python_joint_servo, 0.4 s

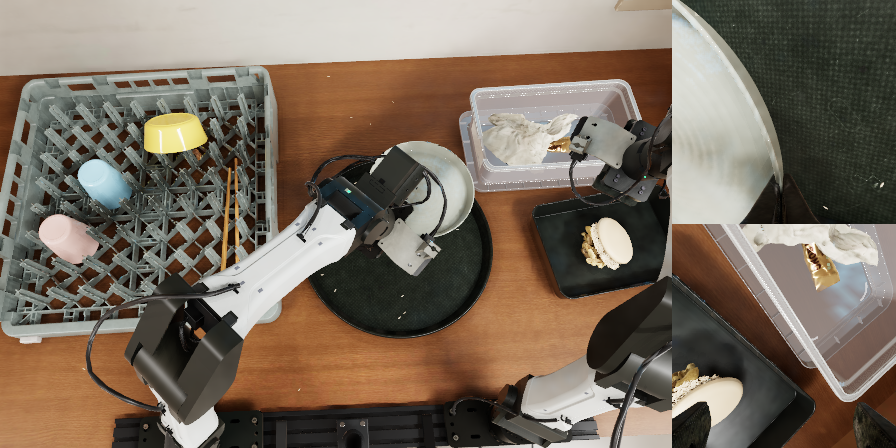R joints -28 101 91 -57 -4 -86, 373 -436 189, 39 -13 -91, 77 -49 40, 67. L joints -46 109 86 -44 -1 90, 317 -72 125, 29 -29 -91, -64 65 -41, 3. Camera 24 18 881, 37 0 -93, -5 -100 -1
right.servo_j([-0.496, 1.755, 1.580, -0.990, -0.066, -1.504])
right.gripper.move(0.067)
left.servo_j([-0.801, 1.896, 1.497, -0.761, -0.017, 1.565])
left.gripper.move(0.003)

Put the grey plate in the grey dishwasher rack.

right.gripper.move(0.068)
left.servo_j([-0.702, 1.670, 1.346, -0.840, -0.002, 1.602])
left.gripper.move(0.000)
